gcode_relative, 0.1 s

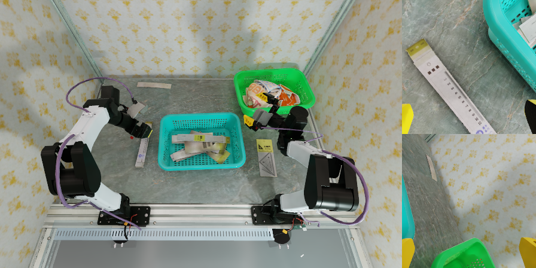R 384 -210 209, 69 72 -6, 46 -38 80, 93. L 341 256 124, 26 -41 -88, -61 -77 18, 92. Camera -112 3 855, 50 -1 -87, 0 -100 0

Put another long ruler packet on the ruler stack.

T1 G91 G1 X0.0 Y0.0 Z0.0 A0.0 B0.0 C0.0 S92.5
T2 G91 G1 X-0.4 Y-8.0 Z3.0 A0.3 B-0.5 C-1.9 S92.5
